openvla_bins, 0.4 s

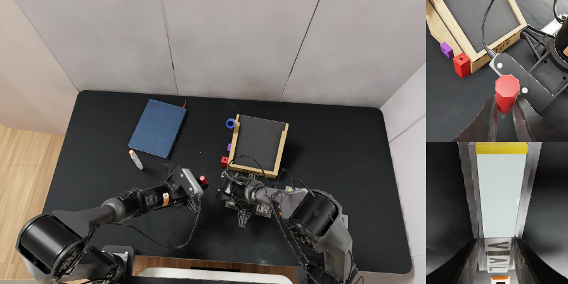R 131 212 990, 34 43 84, 24 -90 36, 32. L -32 127 898, 75 -12 65, 54 69 -49, 14. Camera 1012, 1 -41 -91

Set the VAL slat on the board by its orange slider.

131 123 113 129 131 139 103 128 128 128 128 128 128 0
